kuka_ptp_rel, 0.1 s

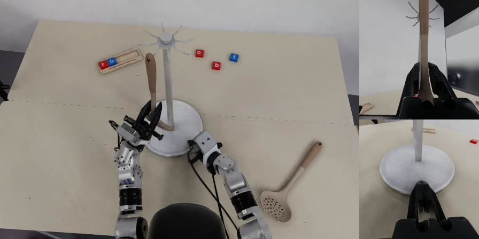R joints -48 -22 23 26 21 22 25, 403 -29 20, 66 63 -41, 70 -71 2, 0. L joints -49 -5 25 23 -12 -21 -39, 405 68 240, 64 -43 64, -57 -82 2, 18. Camera 3 -2 880, 49 1 -87, 4 -100 1

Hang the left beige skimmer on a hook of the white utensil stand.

R: PTP_REL {A1 -0.14, A2 -0.06, A3 -0.02, A4 0.04, A5 0.11, A6 0.29, A7 0.22}
L: PTP_REL {A1 -0.02, A2 0.05, A3 0.00, A4 -0.05, A5 -0.03, A6 0.10, A7 0.00}
L: GRIP(0.0)
